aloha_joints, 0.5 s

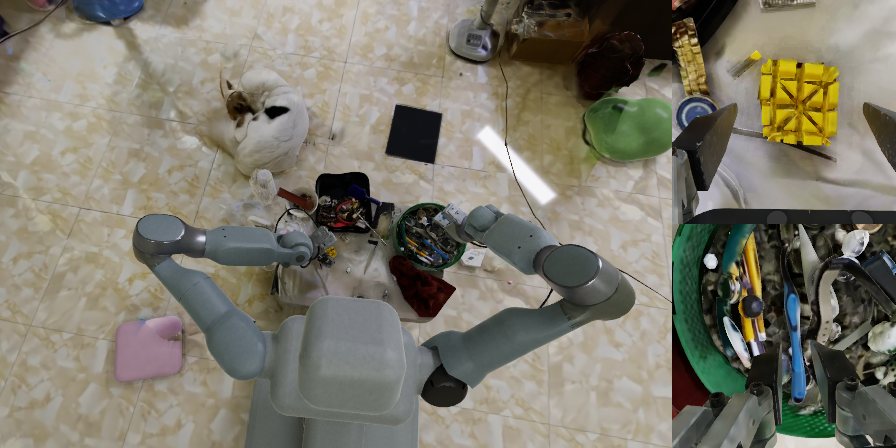R joints -99 -54 30 109 93 -20 -23, 413 -303 114, 10 14 -98, 81 -59 0, 20. L joints -33 -40 94 -126 -110 35 -35, 351 81 48, 23 -26 -94, -74 -67 1, 81. Camera 35 29 1311, 32 2 -95, 9 -100 1
[-0.570, -0.695, 1.645, -2.200, -1.919, 0.603, -0.605, 0.79, -1.731, -0.951, 0.518, 1.907, 1.626, -0.347, -0.396, 0.20]

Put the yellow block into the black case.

[-0.589, -0.749, 1.747, -2.160, -1.854, 0.526, -0.540, 0.79, -1.731, -0.951, 0.518, 1.907, 1.627, -0.347, -0.396, 0.21]
